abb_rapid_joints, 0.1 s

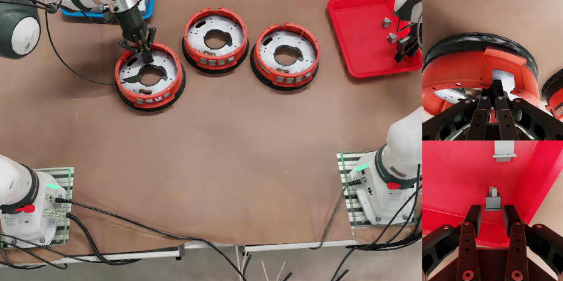R joints 9 13 -29 -144 1 150 -41, 401 -698 28, -12 -5 -99, 36 -93 0, 33. L joints -34 33 7 -107 -33 117 -37, 435 181 48, -44 -23 -87, 49 -87 -2, 0. Camera -249 8 1085, 34 -2 -94, -7 -100 0
T_ROB_R: MoveAbsJ [9.0,13.1,-29.2,-143.7,1.0,149.9,-41.2], vmax, fine, tool0;
T_ROB_R: g_MoveTo 33.4;
T_ROB_L: MoveAbsJ [-34.1,32.6,7.2,-107.0,-33.2,116.8,-36.9], vmax, fine, tool0;
T_ROB_L: g_MoveTo 0.3;

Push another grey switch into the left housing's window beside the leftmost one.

T_ROB_R: MoveAbsJ [9.0,13.1,-29.1,-143.5,0.9,149.7,-41.1], vmax, fine, tool0;
T_ROB_R: g_MoveTo 33.6;
T_ROB_L: MoveAbsJ [-34.0,34.4,6.5,-109.1,-34.9,120.8,-34.5], vmax, fine, tool0;
T_ROB_L: g_MoveTo 0.1;
